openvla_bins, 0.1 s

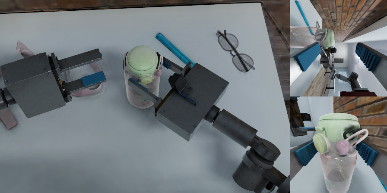R 1 -56 841, -80 -54 27, 60 -72 35, 74. L -97 -58 768, 93 -32 16, 0 -45 -89, 74. Camera 870, 0 -44 -90

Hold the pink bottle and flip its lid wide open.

128 128 128 128 128 128 117 128 128 128 128 128 128 255
